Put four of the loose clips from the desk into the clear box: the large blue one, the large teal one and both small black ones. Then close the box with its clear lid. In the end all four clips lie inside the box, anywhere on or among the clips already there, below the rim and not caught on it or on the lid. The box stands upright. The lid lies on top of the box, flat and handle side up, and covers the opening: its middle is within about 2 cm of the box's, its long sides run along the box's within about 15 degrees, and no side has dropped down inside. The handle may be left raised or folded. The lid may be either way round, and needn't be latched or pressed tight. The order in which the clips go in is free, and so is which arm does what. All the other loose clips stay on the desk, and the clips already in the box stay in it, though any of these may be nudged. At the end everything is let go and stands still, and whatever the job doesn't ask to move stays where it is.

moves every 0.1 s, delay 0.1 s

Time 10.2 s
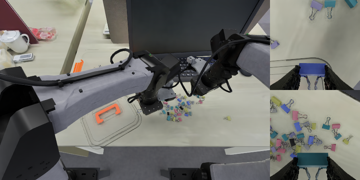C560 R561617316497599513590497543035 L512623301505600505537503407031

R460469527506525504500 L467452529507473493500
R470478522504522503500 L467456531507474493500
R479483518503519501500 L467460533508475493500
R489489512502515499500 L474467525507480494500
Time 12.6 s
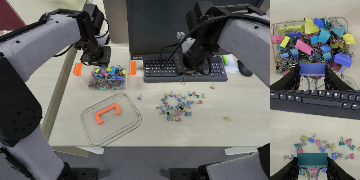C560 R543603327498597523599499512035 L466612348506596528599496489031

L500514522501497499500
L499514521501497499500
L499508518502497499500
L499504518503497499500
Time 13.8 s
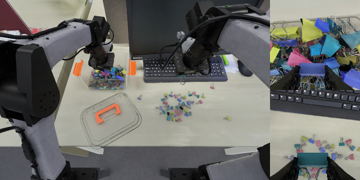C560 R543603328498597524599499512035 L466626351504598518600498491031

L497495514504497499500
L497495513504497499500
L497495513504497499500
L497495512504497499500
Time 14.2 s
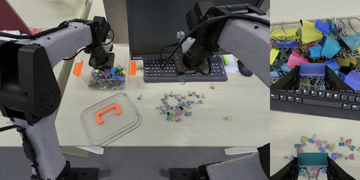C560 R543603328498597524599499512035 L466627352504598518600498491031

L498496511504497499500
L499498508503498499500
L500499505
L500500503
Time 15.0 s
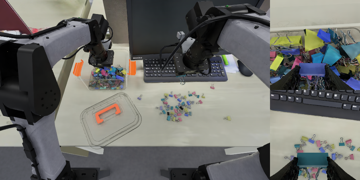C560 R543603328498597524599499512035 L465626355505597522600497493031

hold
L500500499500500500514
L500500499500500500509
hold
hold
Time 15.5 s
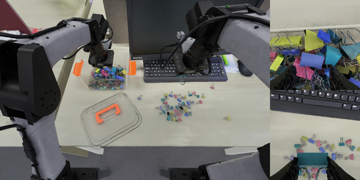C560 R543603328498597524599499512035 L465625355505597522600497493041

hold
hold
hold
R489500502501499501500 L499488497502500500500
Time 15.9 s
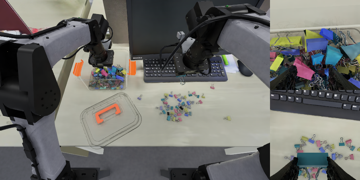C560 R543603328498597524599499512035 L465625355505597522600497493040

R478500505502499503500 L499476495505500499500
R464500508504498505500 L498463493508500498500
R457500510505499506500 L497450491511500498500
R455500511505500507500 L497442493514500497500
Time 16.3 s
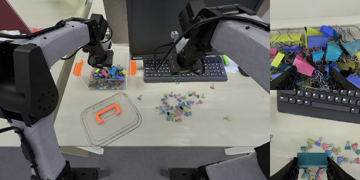C560 R538603328496597525599500515035 L465625354505597522600497493040

R454499512505501508500 L490445491513499498500
R454499513505501509500 L484455488510498498500
R454499512505501509500 L479463486508497499500
R453498512505501509500 L472471484505495500500
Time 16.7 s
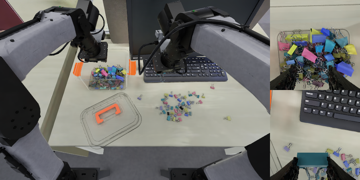C560 R523604332490595530598504518035 L462609352507594534600495495040

R453498512505500510500 L466476481504494501500
R452498513505500510500 L461480479503493502500
R465498510504501508500 L471484481502495502500
R464498510504501508500 L471485482502495502500
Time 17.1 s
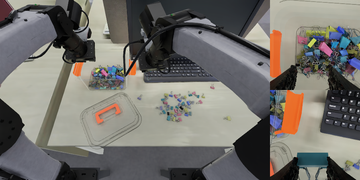C560 R510604335484593534597509521035 L451604348504593537600494504040

R462497510504500509500 L469486480501495502500
R455497511505499509500 L462487476501494503500
R464497509504500508500 L469487480501495503500
R463498508504500508500 L470487479501496503500
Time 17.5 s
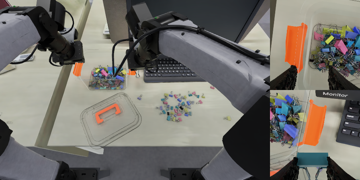C560 R499604337479590537597513522035 L440603344500592538599494513040

R462497510504500508500 L469488478501496503500
R455497512505499509500 L463489474500494503500
R463497509504499508500 L470489479500496503500
R464499509504500508500 L471488479500496503500
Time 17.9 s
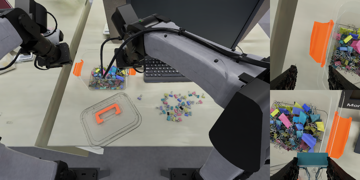C560 R488604340474588540595517525035 L429601340496592539597495522040

R462499511504500508500 L470489477500496503500
R455500513505499509500 L465489473499495503500
R465500510504499507500 L473489477500496503500
R473504508502500505500 L474489478500497503500
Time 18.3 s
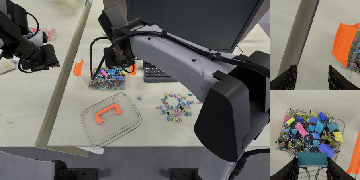C560 R477605342469585543594521527035 L417600336491592538595496531040

R478506510502501504500 L473491477499497503500
R476509511501501504500 L468491475499495503500
R476520511499501501500 L465490474499494503500
R477528511496501499500 L469489475499495503500
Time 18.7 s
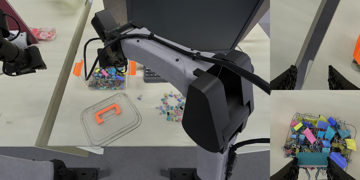C560 R471608345467584543593523527035 L406599332486592537592498539040

R484522509497501499500 L483490481
R491524505495501498500 L495490487
R495522502495501497500 L503489491500503502500
R495522502495501497500 L505489492501504502500
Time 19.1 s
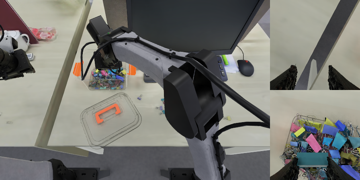C560 R465615348468585541594523527035 L399599328483592535590499544040

R497524500494501496500 L505489493501503502500
R499524497493501496500 L505489493501503502500
R500520497494501496500 L505492494
R500517496495500496500 L503497495
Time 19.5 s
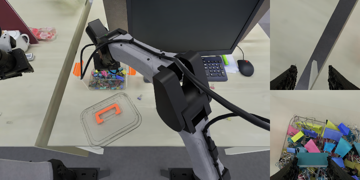C560 R464621350469587539594522526035 L399596327483591537590500543040

R500516496495500497500 L502502497
R501516496495500497500 L502504499
R501517495495500496500 L501503500
R501516495495500496500
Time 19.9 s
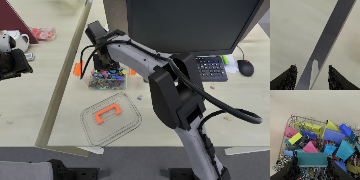C560 R463623351470588537594521526035 L400596326483591537591500542040

R501513495495500497500
R502510494496500497500
R503508493496500498500
R503508493497500498500
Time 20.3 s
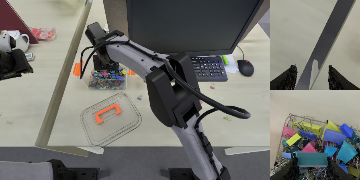C560 R463625352471589536595520526035 L400596326483591537591500542040

R503508493497500498500
R503508494497501498500
R502507494497501498500
R501506495
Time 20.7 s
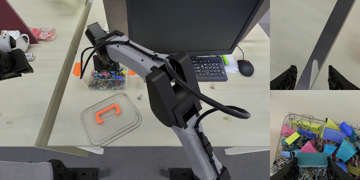C560 R463625351472589535595520525035 L400596326483591537591500542040

R501506497
R500504499
R501502500
hold
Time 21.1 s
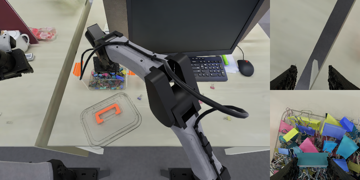C560 R463626350473590533595519525035 L400596326483591537591500542040

hold
hold
R500500500500500500514
R500500500500500500508
hold
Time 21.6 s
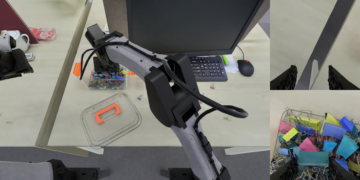C560 R463627350473590533595519524043 L400596326483591537591500542040

hold
hold
hold
hold
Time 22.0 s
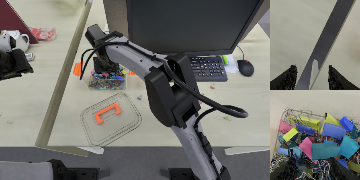C560 R463627350473590533595519524043 L400596326483591537591500542040

R503489498502500502500
R505479495504500503500
R507462492507500506500
R505434495513500511500
R507424494515499513500
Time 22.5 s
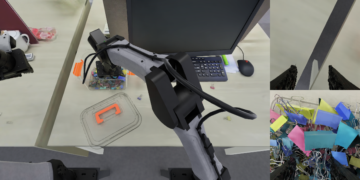C560 R467629346476592531596517524043 L400596326483591537591500542040

R506420497517499514500
R513430497514503512500
R520441495509507510500
R530457492504511507500
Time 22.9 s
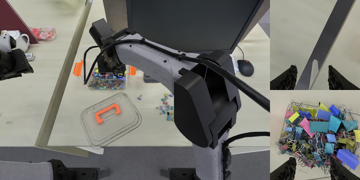C560 R470615342470588537594521525043 L400596326483591537591500542040

R538466491500514505500
R543472491498516503500
R548475490496518502500
R550478486495518501500
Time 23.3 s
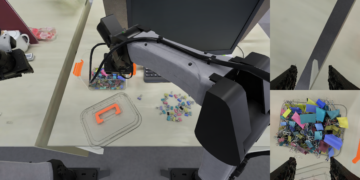C560 R480609337472588538596525513043 L400596326483592537591500542040

R548480484495518501500
R549482483495518501500
R550483482494518501500
R549485482494517500500
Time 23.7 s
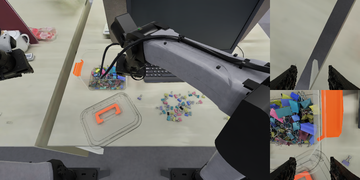C560 R491608333478591535597524497043 L400596326483592537591500542040

R549488482494517500500
R548492480494517500500
R546495480494517500500
R545499480493517500500
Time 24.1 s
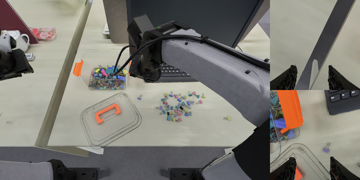C560 R504609328485594530595522479043 L400596326483592537591500542040

R544502481493517500500
R542505481493516500500
R540507481494516500500
R539509481494516500500
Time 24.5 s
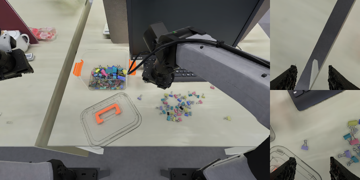C560 R519614322493597522590516460043 L400596326483592537591500542040

R536509482494516501500
R536510483494516501500
R536511483494516501500
R534510483495516501500
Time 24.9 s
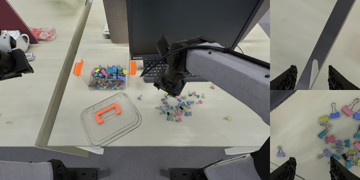C560 R530621317498599513583509444043 L400596326483592537591500542040

R533509484495515501500
R529507487497514501500
R525505490498513502500
R521504492499511502500
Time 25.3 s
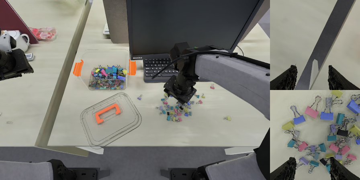C560 R541628311502600503573501432043 L400596326483591537591500542040

R514500496501508502500
R511500497501506502500
R510499498501506502500
R510500498501506502500
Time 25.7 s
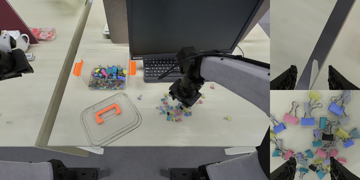C560 R545630309502600500568499427043 L400596326483591537591500542040

R510500498501505502500
R508501497500505502500
R508501497500505501500
R508502497500505501500
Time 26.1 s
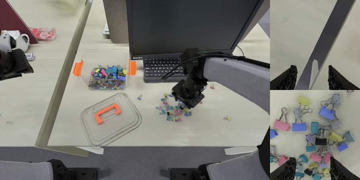C560 R549632308502600499565498424043 L400596326483591537591500542040

R507502497500504501500
R505501498500503502500
R503499499500502502500
R502499499
